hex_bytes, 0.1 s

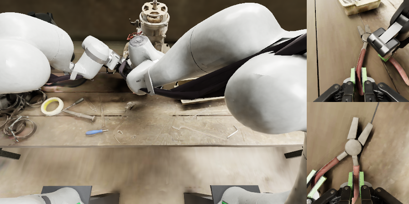R -39 674 467, 4 100 7, 35 5 -94, 13. L -70 679 541, 76 61 -22, -26 -2 -96, 14. Camera 702, 1 87 50, 100 -1 0

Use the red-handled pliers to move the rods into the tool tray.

8037FC80F7F77F77FEFFF7F17FF80E800800800FF2
